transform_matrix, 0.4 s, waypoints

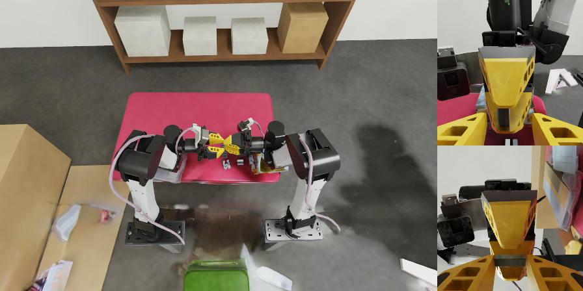R 287 -18 146, 1 100 -1, -2 -1 -100, 24. L 284 4 145, -1 -100 0, -100 1 2, 34. Camera -151 13 910, 49 0 -87, -2 -100 -1
right matrix: 1.000 -0.016 0.015 0.287 -0.015 -0.013 1.000 -0.018 -0.016 -1.000 -0.013 0.146; gripper: 0.024
left matrix: 0.016 -1.000 -0.009 0.284 -0.004 0.009 -1.000 0.004 1.000 0.016 -0.004 0.145; gripper: 0.034

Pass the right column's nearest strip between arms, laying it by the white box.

right matrix: 1.000 -0.015 0.016 0.287 -0.016 -0.012 1.000 -0.018 -0.015 -1.000 -0.012 0.145; gripper: 0.012
left matrix: 0.013 -1.000 -0.008 0.284 -0.004 0.008 -1.000 0.004 1.000 0.013 -0.004 0.146; gripper: 0.000
